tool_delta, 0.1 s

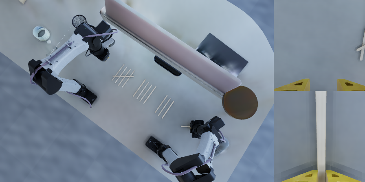R 344 952 -118, 0 100 0, -6 0 -100, 5. L -200 809 295, -1 100 -1, 81 0 -59, 23. Camera 964, -1 99 12, 100 1 0

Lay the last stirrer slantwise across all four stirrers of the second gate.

R494487481502502500495 L500500500500500500501
